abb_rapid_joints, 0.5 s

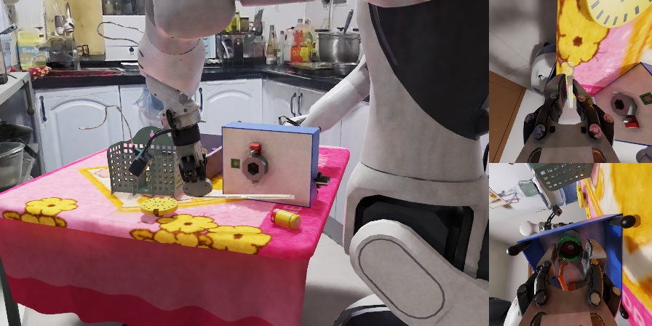R joints -32 -50 -17 -62 87 -28 52, 443 -58 90, 19 98 -9, -25 -4 -97, 49. L joints 13 -49 15 -85 -53 57 -40, 393 198 79, -16 -13 -98, 50 -87 4, 9. Camera -159 890 395, 52 -81 -28, -84 -54 0
T_ROB_R: MoveAbsJ [-32.3,-49.9,-17.5,-61.8,86.8,-27.8,52.0], vmax, fine, tool0;
T_ROB_R: g_MoveTo 49.3;
T_ROB_L: MoveAbsJ [13.1,-49.4,14.8,-84.6,-53.4,57.0,-40.4], vmax, fine, tool0;
T_ROB_L: g_MoveTo 9.0;

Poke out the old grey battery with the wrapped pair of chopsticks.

T_ROB_R: MoveAbsJ [-32.4,-49.9,-17.4,-61.6,86.9,-28.0,52.2], vmax, fine, tool0;
T_ROB_R: g_MoveTo 7.4;
T_ROB_L: MoveAbsJ [9.2,-33.4,19.6,-99.6,-91.5,56.0,-3.5], vmax, fine, tool0;
T_ROB_L: g_MoveTo 0.0;
